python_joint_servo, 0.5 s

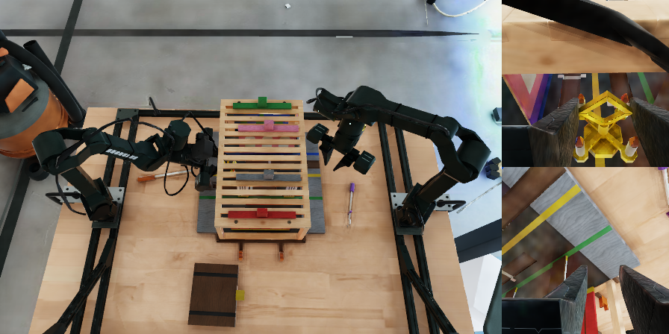R joints -36 93 74 -75 -19 90, 115 -210 155, -28 16 -95, -60 -80 4, 24. L joints 34 93 28 36 29 15, 137 92 105, 1 -90 -43, -100 -1 0, 37. Camera -297 12 1047, 41 1 -91, 2 -100 0
right.servo_j([-0.623, 1.619, 1.288, -1.314, -0.332, 1.573])
right.gripper.move(0.024)
left.servo_j([0.597, 1.626, 0.494, 0.622, 0.505, 0.263])
left.gripper.move(0.037)

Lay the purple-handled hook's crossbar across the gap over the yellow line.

right.servo_j([-0.843, 1.726, 1.085, -1.221, -0.341, 1.059])
right.gripper.move(0.023)
left.gripper.move(0.031)
